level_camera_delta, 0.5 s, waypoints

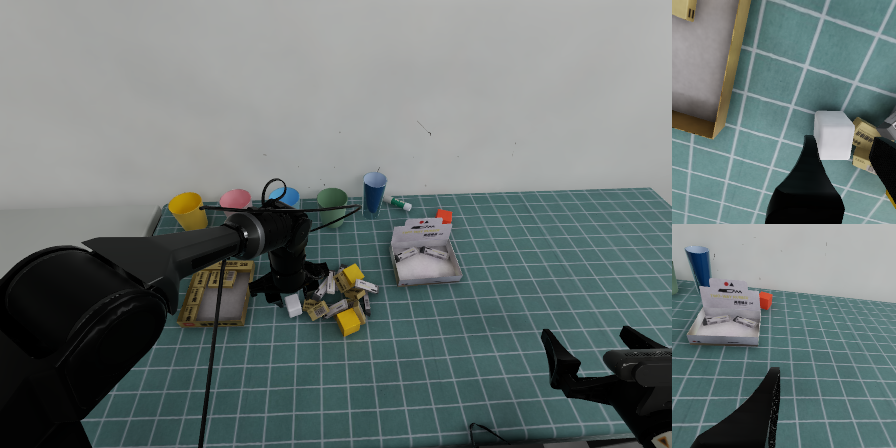R 363 426 164, 7 35 93, 99 -15 -2, 100. L -83 552 295, -2 100 2, 95 1 32, 46. Camera 603, 1 75 66, 100 -1 0

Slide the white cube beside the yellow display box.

R500500500 L498519499498498499501
